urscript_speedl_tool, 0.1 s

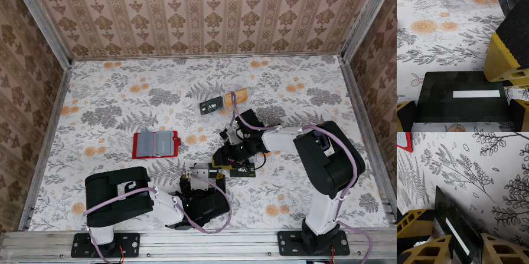R 36 923 410, -72 68 -12, 68 73 11, 23. L -10 928 370, 15 45 88, 99 -14 -9, 85. Camera 947, -3 86 50, 100 3 0

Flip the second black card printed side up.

speedl(in_tool([-0.004, 0.012, 0.003, -0.03, 0.01, 0.01]), a=5) # right
rq_move(190) # right
speedl(in_tool([-0.006, -0.002, 0.001, -0.02, -0.02, 0.02]), a=5) # left
rq_move(1) # left
